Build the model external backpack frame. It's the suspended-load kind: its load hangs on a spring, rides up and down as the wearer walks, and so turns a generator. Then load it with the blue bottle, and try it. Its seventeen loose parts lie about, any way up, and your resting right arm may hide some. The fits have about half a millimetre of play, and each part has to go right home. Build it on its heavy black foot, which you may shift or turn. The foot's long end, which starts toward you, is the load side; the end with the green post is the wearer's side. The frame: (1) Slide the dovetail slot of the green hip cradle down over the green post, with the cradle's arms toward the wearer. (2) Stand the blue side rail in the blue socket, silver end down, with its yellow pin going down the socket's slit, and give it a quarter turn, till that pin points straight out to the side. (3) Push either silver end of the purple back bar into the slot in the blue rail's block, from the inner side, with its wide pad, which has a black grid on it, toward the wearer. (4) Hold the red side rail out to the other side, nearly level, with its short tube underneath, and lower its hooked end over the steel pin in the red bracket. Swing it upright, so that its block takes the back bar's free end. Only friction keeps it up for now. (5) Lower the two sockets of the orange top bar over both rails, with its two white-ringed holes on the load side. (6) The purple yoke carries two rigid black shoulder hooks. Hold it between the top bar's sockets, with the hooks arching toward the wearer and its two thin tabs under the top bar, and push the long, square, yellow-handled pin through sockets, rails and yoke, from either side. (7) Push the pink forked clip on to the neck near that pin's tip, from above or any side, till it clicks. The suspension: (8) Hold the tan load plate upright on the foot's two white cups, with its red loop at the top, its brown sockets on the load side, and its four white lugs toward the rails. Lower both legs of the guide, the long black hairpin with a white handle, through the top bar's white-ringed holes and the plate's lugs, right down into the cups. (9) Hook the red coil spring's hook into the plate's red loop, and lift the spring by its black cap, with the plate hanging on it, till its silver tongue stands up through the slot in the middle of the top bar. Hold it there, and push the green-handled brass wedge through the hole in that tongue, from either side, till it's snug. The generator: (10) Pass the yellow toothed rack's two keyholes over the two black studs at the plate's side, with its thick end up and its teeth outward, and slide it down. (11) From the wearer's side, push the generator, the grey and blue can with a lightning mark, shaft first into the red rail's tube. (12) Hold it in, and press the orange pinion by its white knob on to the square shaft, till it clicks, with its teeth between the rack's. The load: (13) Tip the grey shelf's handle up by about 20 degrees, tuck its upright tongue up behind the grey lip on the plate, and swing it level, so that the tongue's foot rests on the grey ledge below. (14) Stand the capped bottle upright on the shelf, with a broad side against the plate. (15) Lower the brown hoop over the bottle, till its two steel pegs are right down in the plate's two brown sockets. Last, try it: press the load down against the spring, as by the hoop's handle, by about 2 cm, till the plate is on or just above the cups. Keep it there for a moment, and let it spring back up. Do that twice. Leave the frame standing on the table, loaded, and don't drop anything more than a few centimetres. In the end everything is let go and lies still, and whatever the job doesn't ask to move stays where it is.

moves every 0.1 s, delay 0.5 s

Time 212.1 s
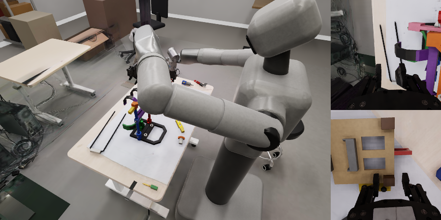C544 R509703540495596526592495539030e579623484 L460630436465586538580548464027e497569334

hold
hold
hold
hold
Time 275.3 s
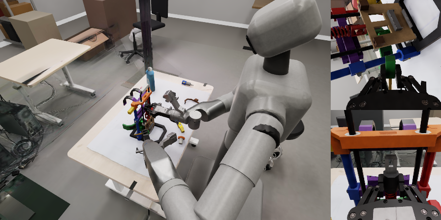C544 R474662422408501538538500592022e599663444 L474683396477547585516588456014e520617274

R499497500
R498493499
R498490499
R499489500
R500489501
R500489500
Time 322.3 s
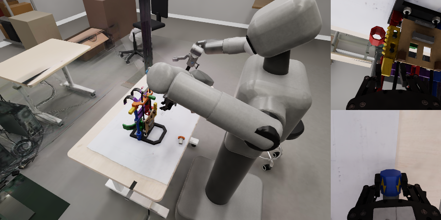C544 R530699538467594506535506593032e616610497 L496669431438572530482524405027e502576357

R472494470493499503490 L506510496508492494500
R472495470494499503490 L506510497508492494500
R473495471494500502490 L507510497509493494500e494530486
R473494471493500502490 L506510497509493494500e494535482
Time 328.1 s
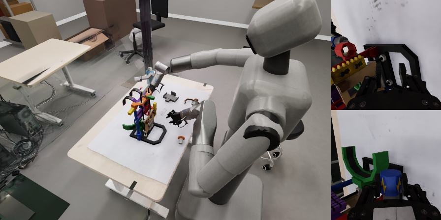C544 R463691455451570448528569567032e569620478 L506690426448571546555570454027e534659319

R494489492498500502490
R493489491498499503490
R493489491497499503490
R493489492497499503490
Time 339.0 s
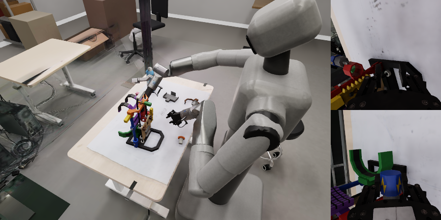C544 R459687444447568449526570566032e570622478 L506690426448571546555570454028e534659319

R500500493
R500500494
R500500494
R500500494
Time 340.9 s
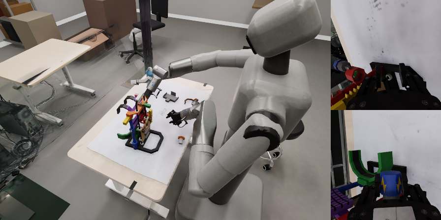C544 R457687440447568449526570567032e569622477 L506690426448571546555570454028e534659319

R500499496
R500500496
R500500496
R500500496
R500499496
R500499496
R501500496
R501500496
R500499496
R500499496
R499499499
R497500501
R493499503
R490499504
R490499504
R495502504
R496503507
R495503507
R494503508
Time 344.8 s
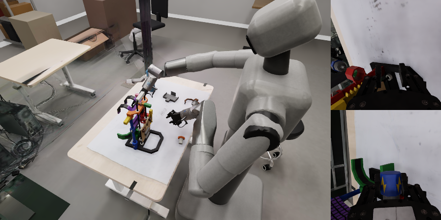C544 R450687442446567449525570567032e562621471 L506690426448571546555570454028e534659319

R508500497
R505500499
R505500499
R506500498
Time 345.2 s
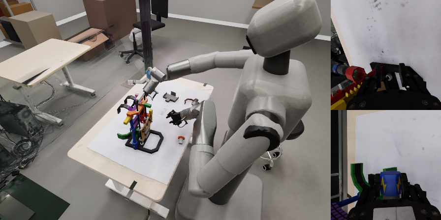C544 R450687438440566456523567570032e566623474 L506690426448571546555570454028e534659319

R507501498
R506501498
R504501499
hold
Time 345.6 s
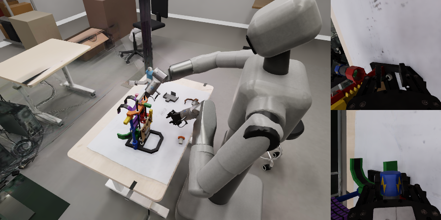C544 R453687437440567456522567571032e569624476 L506690426448571546555570454028e534659319

hold
hold
hold
R501500499499500501490
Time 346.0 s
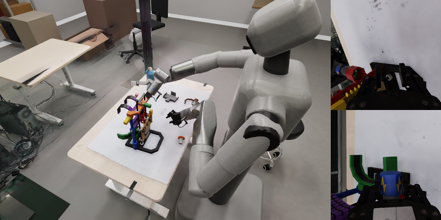C544 R455688437440567456522567571032e571624477 L506690426448571546555570454028e534659319

R501500499498501501490
hold
hold
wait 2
R502500499
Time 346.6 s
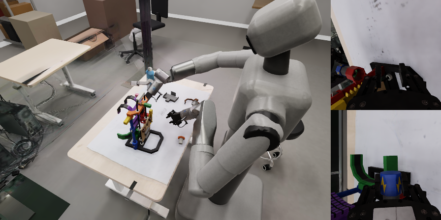C544 R456688436439566455522568570032e572624478 L506690426448571546555570454028e534659319

R503500499
R504500499
R504500499
R504500499
R504500499
R504500499
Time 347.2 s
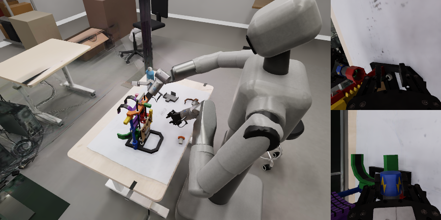C544 R456688436439565455522569569032e572625478 L506690426448571546555570454028e534659319

R504500499
R502500499
hold
hold
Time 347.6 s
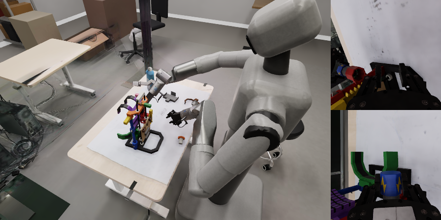C544 R458687436439565455522569569032e574625479 L506690426448571546555570454028e534659319

hold
L498503497504496495500
L496506494507492491500
L494507490508489489500
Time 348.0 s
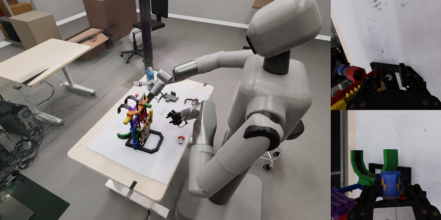C544 R459687435439565455522569569032e575625480 L506690426448571546555570454028e535659319

L494508489508489488500e534511491
L494508489509489488507e538511493
L496509490509489487507
L495508490509489488506
L494507491509489489500
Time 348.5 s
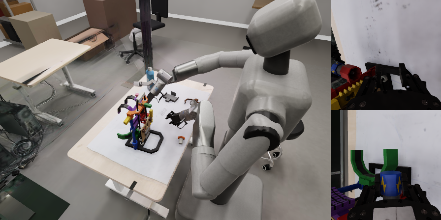C544 R459688435439565455522569569032e575625480 L505691425450573548563568463028e539661318

L495508491508489488500e534505502
L495508491508489488500e533504505
L496509491509489487500
L494508490509489488500
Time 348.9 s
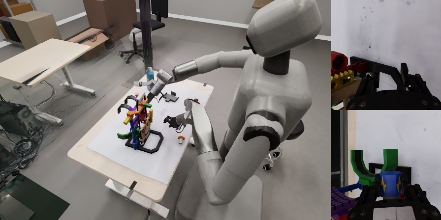C544 R459688435439565455522569569032e575625480 L503694422456574550579559482034e551664315

L493508490508489489500
L494508490508489488500
L494509490509490488500
L493509490509489489500
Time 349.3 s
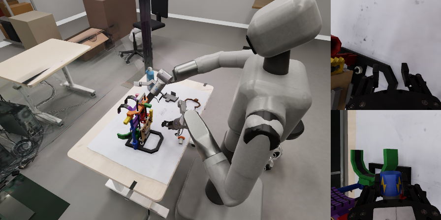C544 R459688435439565455522569569032e575625480 L501697419461575553589546501035e563665316

L494509490507490489500e508499499
L496507493506492491500e501499497
L493506491504493494500
L496506492504494493500
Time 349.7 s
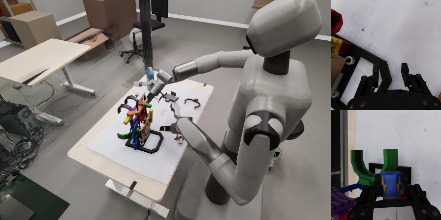C544 R459688435439565455522569569032e575625480 L499700415465574558594529519035e571665317

L497506494505494493500
L496505495505494493500e501500497
L497505495504495494500e497500494
L496503495500497498500
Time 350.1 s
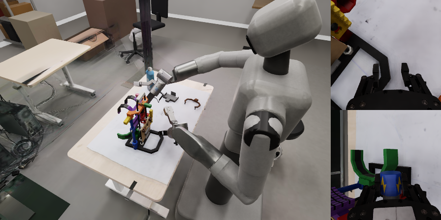C544 R459688435439565455522569569032e575625480 L498702413468572562593513534035e575665318

L498502497
hold
hold
hold
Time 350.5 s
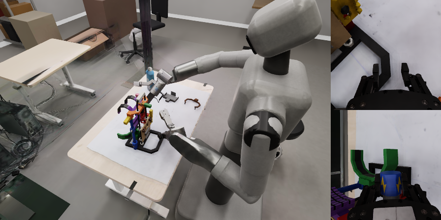C544 R459688435439565455522569569032e575625480 L497704411470570565591500542035e577665319

L498504504
L497507507
L497507508
L497506507e489501496
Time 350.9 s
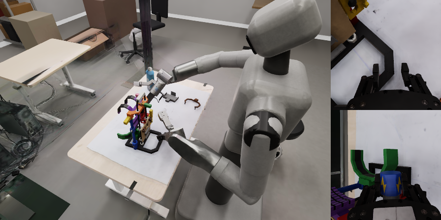C544 R459688435439565455522569569032e575625480 L496705410470571564590499543035e576665318

L497505506e487501494
L497506503
L498504502
L498503503
L498504504
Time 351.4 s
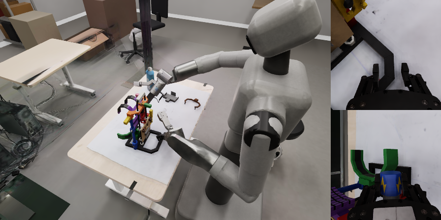C544 R459688435439565455522569569032e575625480 L495707412470571564590499544035e575665319

L498503504e491500494
L499501502500501500465e491500493
L499501499499501501465
L500501499500500500477
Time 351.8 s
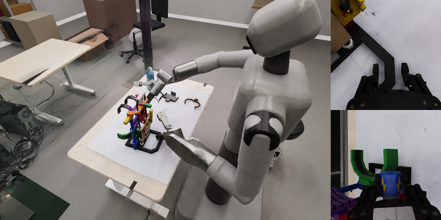C544 R459688435439565455522569569032e575625480 L494709414470571563590500544035e572665318

L501501500500500500485
L501501500500500500485
L501501500500500500485
hold
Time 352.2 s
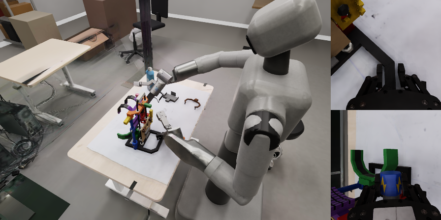C544 R459688435439565455522569569032e575625480 L494710415470571564590500543020e570665318

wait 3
R504501499
R508501497
R509501497
R510501496
R511501495
R511501494
R510502493
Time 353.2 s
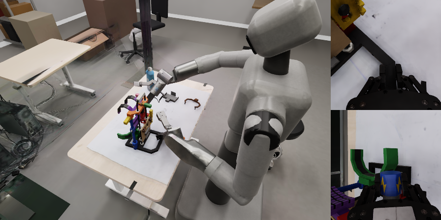C544 R460687435439565455522569569032e575625480 L493710415469571564590500543016e570665318

R510502491 L498501499
R511503489 L497501499
R510503488499497499490 L497501498
R510503487499497498490 L497501498
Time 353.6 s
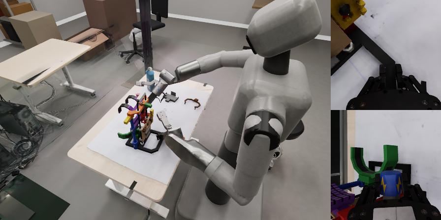C544 R462687436437565457523568569032e578625482 L494710415470571564590500543016e570665318

R510503486499496498490 L496501498
R509503486498496499490 L496501498
R509503485498496499490 L496501498
R508503485498496499490 L496501498
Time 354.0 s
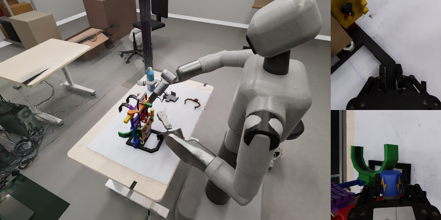C544 R463687437437565458524568569032e580625483 L495710415471571564591499542016e570665318

R508503485498496499490 L496501498
R508503485498496498490 L496501498
R508503485499496498490 L496501498
R508503485499496498490 L496501498
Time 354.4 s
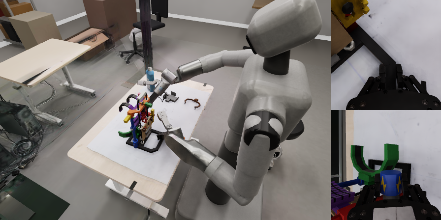C544 R464687437437565458524568570032e581625483 L495710415471571564591499542017e570665318

R507503485499496499490 L496501498
R507503485498496499490 L496501498
R507503485498496499490 L496501498
R507503485498497499490 L496501498
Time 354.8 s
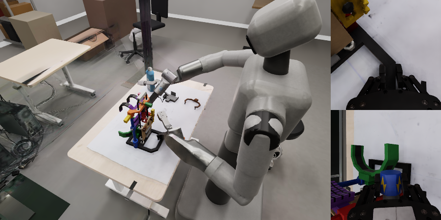C544 R464687437437565458524568569032e581625483 L495710415471571564591499542017e570665318

R507503485498497499490 L496501498
R507503485498496498490 L496501498
R507503485498496498490 L496501498
R507503485499496499490 L496501498
R507503485499496499490 L496501498
R507503485498497499490 L496501498
R508503487499497499490 L496501498
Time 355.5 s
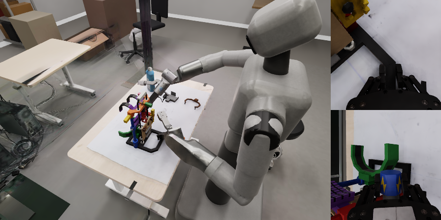C544 R464687437437565458524568570032e581625483 L495710415471571564591499542017e570665318

R508502490 L496501498
R508502492499498499490 L496501498
R508502493 L495501498
R507502492 L495501498
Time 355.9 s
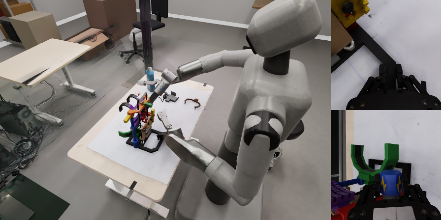C544 R464687437437565458524568570032e581625483 L495710415471571564591499542017e570665318

R506502491 L495501498
R506502491 L495501497
R506502491 L495501497
R505502491 L495501497
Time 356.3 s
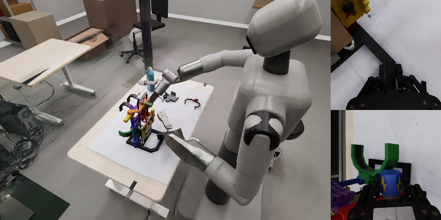C544 R465687437436565459524568570032e581625484 L495710415471571565591499542017e570665318

R505502491 L494501497
R505502491 L494501497
R505502491 L495501497
R505502491 L495501497
R505502491 L494501497
R505502491 L494501497
R505502491 L495501497
R505502491 L495501497
R507501493500498499490 L494501497
R509501494 L494501497
R508501494 L494501497
R506501492 L494501497
R504501492 L493501497
R504501492 L492501497
R504501492 L492501497
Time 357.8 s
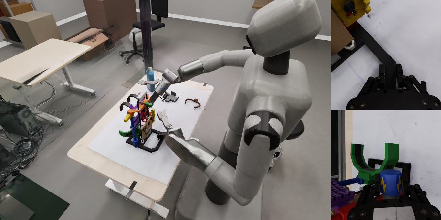C544 R465687438436565459524567570032e582625484 L495710416471571565591498542017e570665318

R504501492 L493501497
R504501492 L493501497
R504501492 L492501497
R504501492 L492501497
R504501492 L493501497
R504501492 L493501497
R504501492 L492501497
R504501492 L492501497
R506501493 L493501497
R508501494500498500490 L493501497
R508501494 L492501497
R506501492 L491501496
R505501492 L491501496
R505501492 L491501496
R505501492 L491501496
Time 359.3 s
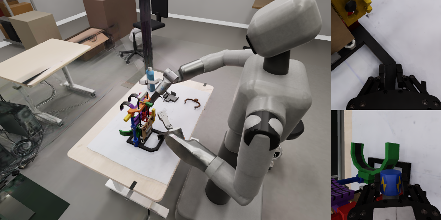C544 R466687438436566460524567570032e583625485 L496710416472571565591498542017e571665317

R504501492 L491501496
R504501492 L491501496
R504501492 L491501496
R504501492 L491501496
R504501492 L491501496
R504501492 L491501496
R504501492 L491501496
R504501492 L491501496
R504501493 L493500497499501502490
R503501495500498500490 L494500498499503502490
R502501496 L496500498499504502490
R502501498500499500490 L497500499499504501490
R501501499 L499500499499504501490
R500500500501500500490 L500499500499505501490e485499490
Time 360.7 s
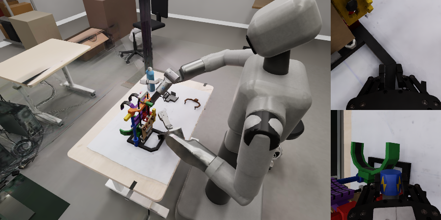C544 R467687439436565460524567570032e584625485 L496710416472571565591498541017e570665317

R501501500501500500514 L500500500500503500490e488499491
R501501500
hold
R500501501500500500493
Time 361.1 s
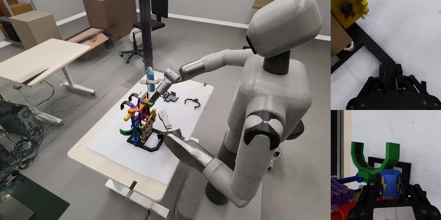C544 R467687439436565460524567571032e584625485 L496710416475571566593499536017e567665316

R500501501500500500491
R500501501500500500494
hold
hold
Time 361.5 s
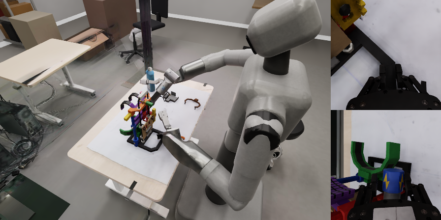C544 R467687439436566460524566571043e584625485 L496710416477571567594499533016e564665313

hold
hold
hold
hold
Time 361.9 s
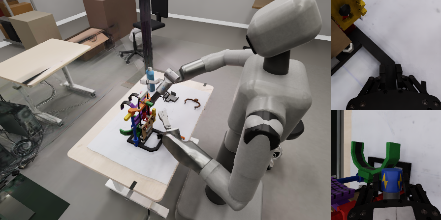C544 R467687439436565460524566571037e584625485 L496710416477571567594499533016e564665313

hold
R500501500499499498500
R500502499498499497500
R498501499497499497500
R498501498497499497500
R497500499497499497500
R498500499497499497500
R497500499497500497500
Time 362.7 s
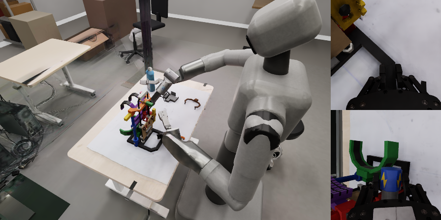C544 R467687439437566459524566571037e583625485 L496710416477571567594499533016e564665313

R497501499496499497500
R498501499497499497500e495507493
R498501500497500497500e495508493
R498501497497500498495
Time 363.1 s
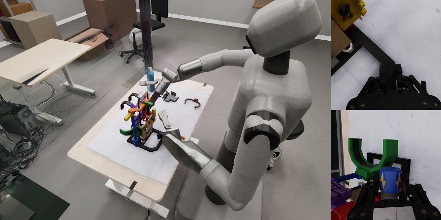C544 R467688439442568455527568568037e581625484 L496710416477571567594499533016e564665313

R499501499499500499495
R499499499500500500494
R500499499500500500494
R500499499500500500495
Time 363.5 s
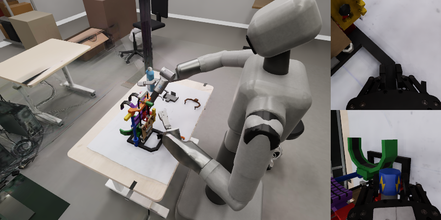C544 R467689439445568452529570566037e579625482 L496710416477571567594499533016e564665313

R499499499500500500495
R499499499500500500507
hold
hold
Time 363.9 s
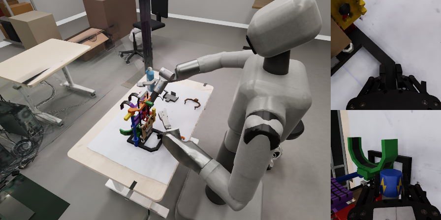C544 R467689438446568450530570565033e579626481 L496710416477571567594499533016e564665313

hold
hold
hold
hold
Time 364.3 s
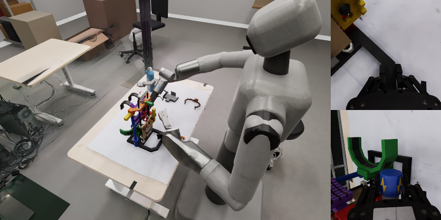C544 R467689438446568451530570565033e579626481 L496710416477571567594499533016e564665313

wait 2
R502500500500500500490
R503500499
R504500498
R505500498
R506500498
R506501497e507507500
R505501498e505507499
R503501499
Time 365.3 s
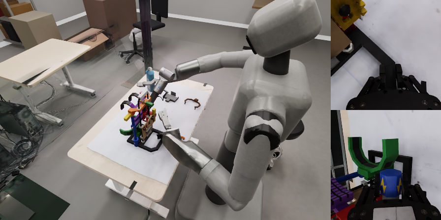C544 R467689438446568451530570565032e579626482 L496710416477571567594499533016e564665313

R502501500
hold
hold
hold
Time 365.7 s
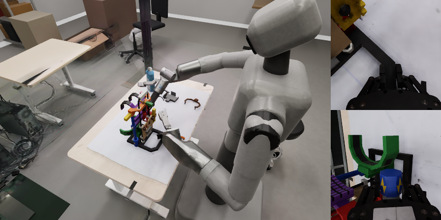C544 R468689437446568451530570565032e580627482 L496710416477571567594499533016e564665313

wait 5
R502501499
R504501498
R506501497
R506501497
R506501497
R505501498
R504501498e506508498
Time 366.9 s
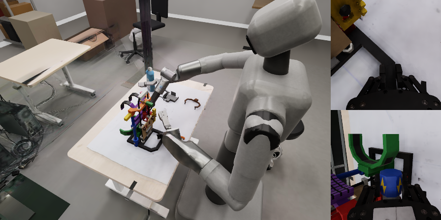C544 R469689437446568451530570564032e581628482 L496710416477571567594499533016e564665313

R504501498e506508498
R503501498
R502501498
R502502498
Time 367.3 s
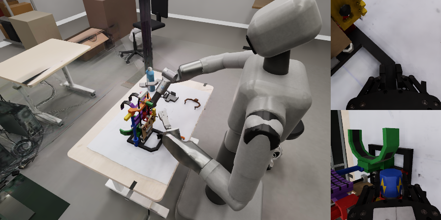C544 R471689436446568450530570565032e583629483 L496710416477571567594499533016e564665313

R502502498
R502501498
R502501498
R502502498
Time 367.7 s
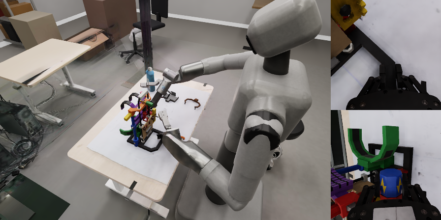C544 R472689436445568451530570564032e584630482 L496710416477571567594499533016e564665313

R502502498
R502501498
R502501498
R502502498
R502502498
R502501498
R501501499
R501501500
L499500499500500500523
L499500499500500500523
L499499499500500500519
L500499500500500500505
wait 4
